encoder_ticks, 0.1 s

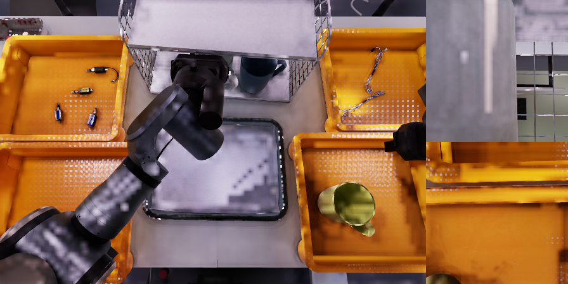R joints -10 -36 -22 -125 -42 109 -80, 259 -368 156, 13 2 -99, -2 -100 -2, 45. L joints -34 7 -29 -89 -33 49 -142, 484 36 125, 86 -7 -50, 7 100 -2, 36. Camera 134 9 602, 28 0 -96, 1 -100 0
1931,1639,1801,624,1566,3287,1141,45,1662,2132,1718,1030,1673,2605,431,36

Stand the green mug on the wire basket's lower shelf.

1931,1639,1801,624,1566,3287,1141,45,1689,2137,1707,981,1672,2628,444,37
